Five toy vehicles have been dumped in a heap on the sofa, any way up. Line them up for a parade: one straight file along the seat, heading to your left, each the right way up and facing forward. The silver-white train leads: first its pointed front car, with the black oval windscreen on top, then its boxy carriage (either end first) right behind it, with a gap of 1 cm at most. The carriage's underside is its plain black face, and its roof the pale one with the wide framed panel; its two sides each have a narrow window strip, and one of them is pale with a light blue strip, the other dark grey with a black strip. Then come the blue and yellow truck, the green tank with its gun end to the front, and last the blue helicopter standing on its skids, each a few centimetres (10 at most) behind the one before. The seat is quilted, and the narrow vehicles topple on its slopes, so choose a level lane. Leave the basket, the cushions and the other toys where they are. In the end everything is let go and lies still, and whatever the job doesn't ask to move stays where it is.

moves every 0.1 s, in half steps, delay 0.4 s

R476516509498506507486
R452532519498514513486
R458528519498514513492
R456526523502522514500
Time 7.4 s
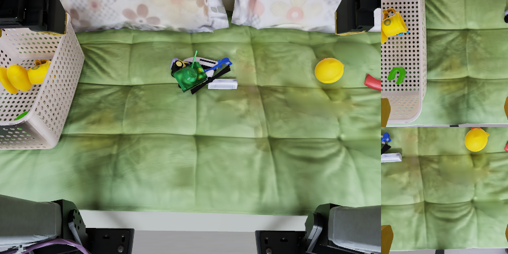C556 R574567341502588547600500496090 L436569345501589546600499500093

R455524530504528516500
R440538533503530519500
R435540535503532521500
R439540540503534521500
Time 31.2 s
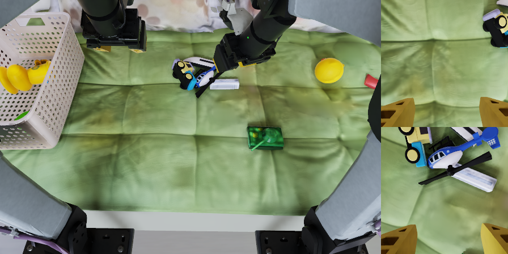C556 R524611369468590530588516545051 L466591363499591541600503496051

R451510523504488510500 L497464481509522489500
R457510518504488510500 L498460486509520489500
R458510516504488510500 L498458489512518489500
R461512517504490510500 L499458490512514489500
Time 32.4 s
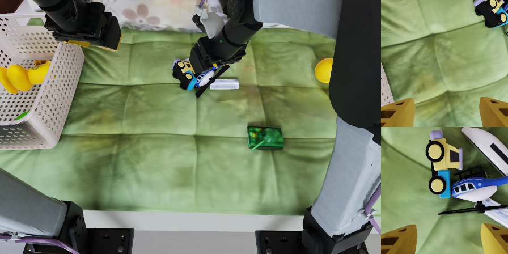C556 R510617376461588528582519554051 L457587359514592536597496474051

R477502507501492507500 L507466496513504494500
R477504505501492507500 L506472497512502495500
R481504503503494506500 L506482500509502495500
R487500504503494503500 L504494504
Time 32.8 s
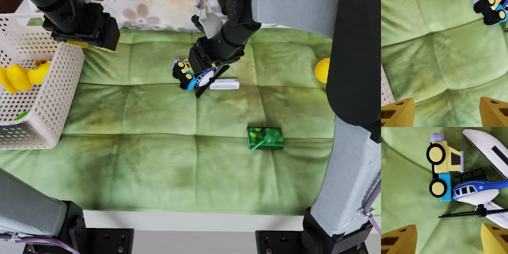C556 R510617376461587529582519554051 L457587359515592536596495473051

R493498504 L501500507
L501502507
L501502507
L500502506
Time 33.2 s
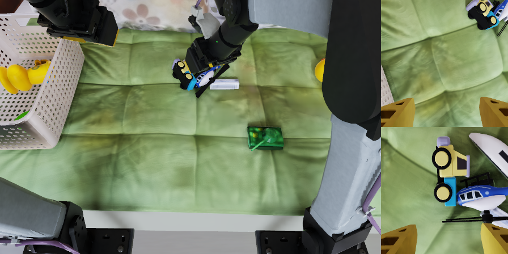C556 R507618377458586528580521556051 L458583357518590540596494471051

L500502506
L500502506
L500502506
L498504504
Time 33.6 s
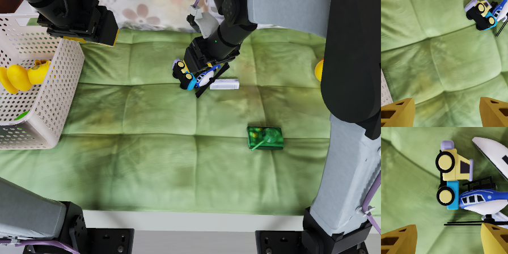C556 R507618377457586528579521557051 L458583357518590540595493471051

L500504503
L499504501
L500504500
L500506500
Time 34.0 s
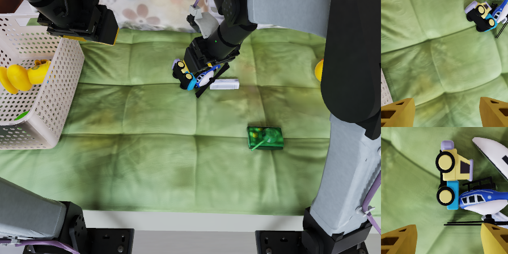C556 R507618377457586528579521557050 L458582358518589541595494471051

L500506500
L500506500
L499504499
L500504500
L500506500
R488524508499500501495 L499504499
R479542516499500501495 L499504499
R477548516497500503495 L499504499
R475544514 L499504499
R478530515 L499504499
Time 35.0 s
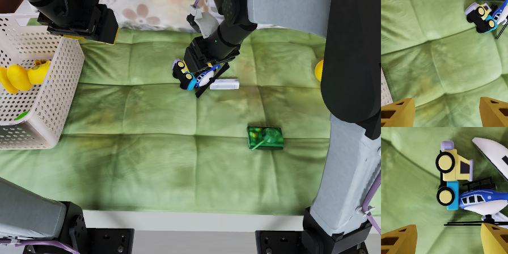C556 R506619377457586528579521557047 L458582358518589541595494471051

R478522517
R481520515
R485518513
R487514512
